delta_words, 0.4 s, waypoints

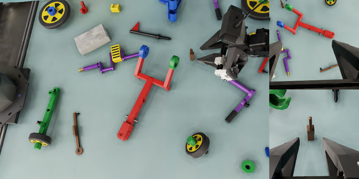R 6 668 360, -84 48 26, 30 -1 96, 30. L -384 314 283, 77 64 -8, -11 1 -99, 67. Camera 707, -25 89 37, 96 27 0

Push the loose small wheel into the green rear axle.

R left 15 down 9 away 6 tipaway 1 ccw 2 close 1 L right 0
